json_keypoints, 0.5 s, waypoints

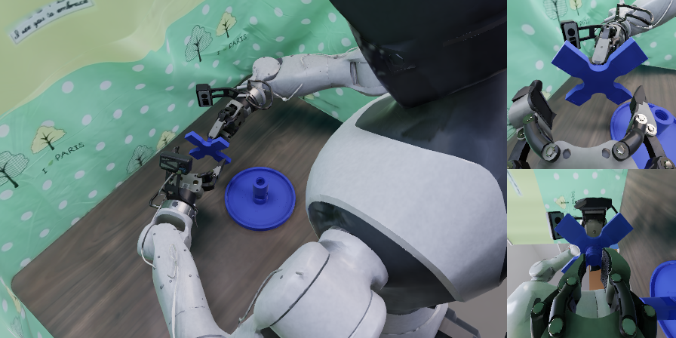R 461 -39 200, -7 100 -5, 2 -5 -100, 20. L 452 16 196, 41 -91 5, -91 -41 0, 108. Camera -23 390 1015, 35 -43 -83, -77 -63 0
{"right": {"points": [469.3, -158.1, 205.9, 460.5, -37.6, 220.4, 461.1, -39.5, 180.1]}, "left": {"points": [402.4, 125.1, 190.6, 393.3, -10.4, 196.6, 509.9, 42.0, 196.3]}}

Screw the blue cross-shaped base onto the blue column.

{"right": {"points": [469.3, -158.1, 205.7, 460.6, -38.1, 210.2, 460.9, -39.0, 190.2]}, "left": {"points": [415.5, 96.1, 192.1, 405.7, -39.6, 197.8, 523.0, 12.8, 197.7]}}
